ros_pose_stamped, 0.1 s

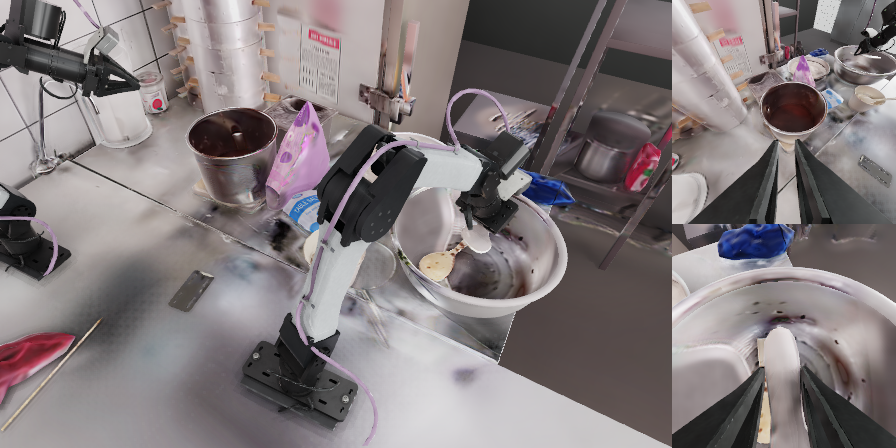R 441 -553 124, 52 -24 -82, -42 -91 0, 36. L 293 205 310, 65 -59 -48, -67 -74 1, 15. Camera -309 -545 783, 64 30 -71, 44 -90 2
right_pose: {position: {x: 0.4414, y: -0.5534, z: 0.1239}, orientation: {x: 0.932, y: -0.204, z: 0.291, w: 0.065}}
right_gripper: {position: 0.0357}
left_pose: {position: {x: 0.2934, y: 0.2048, z: 0.3104}, orientation: {x: 0.804, y: -0.307, z: 0.473, w: 0.187}}
left_gripper: {position: 0.0153}

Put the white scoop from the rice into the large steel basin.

right_pose: {position: {x: 0.4408, y: -0.5647, z: 0.1468}, orientation: {x: 0.914, y: -0.190, z: 0.350, w: 0.074}}
right_gripper: {position: 0.0000}
left_pose: {position: {x: 0.2933, y: 0.2050, z: 0.3102}, orientation: {x: 0.805, y: -0.306, z: 0.473, w: 0.186}}
left_gripper: {position: 0.0146}
